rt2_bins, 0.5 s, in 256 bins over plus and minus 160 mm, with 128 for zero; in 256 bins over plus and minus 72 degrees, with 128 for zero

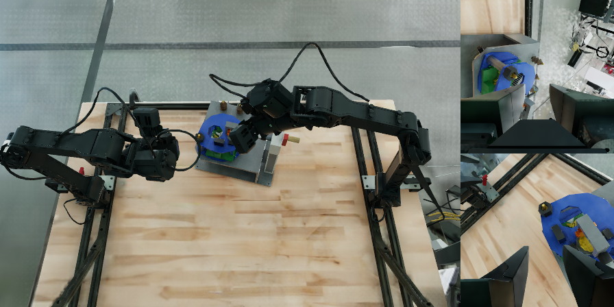R 98 4 310, 21 67 -71, 75 -58 -33, 28. L 94 198 289, 73 -31 -61, 65 7 75, 27. Camera -310 19 1023, 43 1 -90, 0 -100 -1

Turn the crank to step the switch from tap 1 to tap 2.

1 128 128 128 128 128 128 163 128 128 128 128 128 128 170
